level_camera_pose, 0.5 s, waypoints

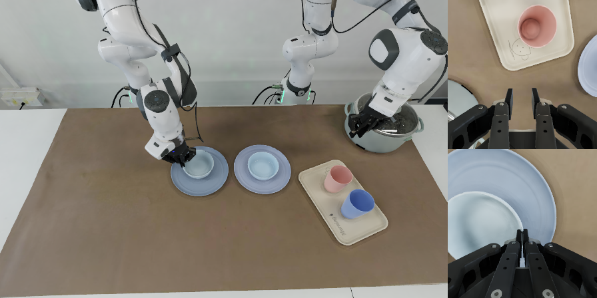R -148 828 504, 8 100 3, -99 8 -10, 5. L 459 673 534, -9 100 -1, -99 -9 -10, 27. Camera 892, 1 82 57, 100 -1 0
R463707376508600503401508490005 L615668383491600499401491490027

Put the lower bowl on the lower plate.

R464710375509600501401509490000 L615668383491600500401491490028
